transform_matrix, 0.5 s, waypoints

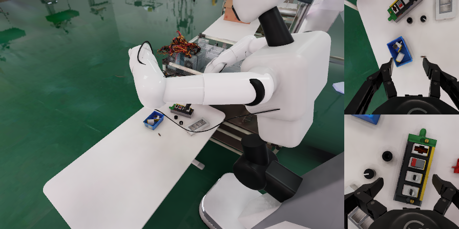R 503 -56 86, 35 25 -90, 58 -82 0, 94. L 484 194 305, 22 -36 -91, -93 20 -30, 59. Camera -136 689 997, 50 -49 -71, -69 -72 0
right matrix: 0.736 0.577 0.353 0.503 0.521 -0.817 0.248 -0.056 0.431 0.002 -0.902 0.086; gripper: 0.094
left matrix: -0.288 -0.933 0.217 0.484 -0.911 0.197 -0.363 0.194 0.296 -0.302 -0.906 0.305; gripper: 0.059

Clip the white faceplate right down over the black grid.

right matrix: 0.402 0.897 0.185 0.417 0.811 -0.443 0.382 -0.056 0.425 -0.004 -0.905 0.090; gripper: 0.097
left matrix: -0.287 -0.933 0.218 0.484 -0.911 0.196 -0.362 0.194 0.295 -0.303 -0.906 0.305; gripper: 0.061
